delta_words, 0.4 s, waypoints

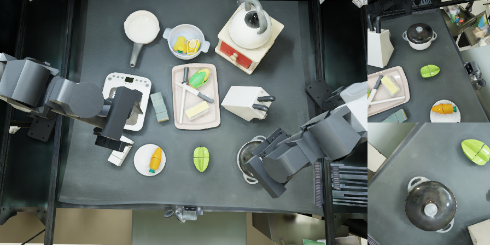R 244 721 54, -19 97 -16, -64 0 77, 50. L -118 635 104, 71 67 -21, -29 0 -96, 74. Camera 896, 0 98 18, 100 0 0

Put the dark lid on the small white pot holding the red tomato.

R left 1 up 3 away 1 tipaway 0 open 1 L right 0
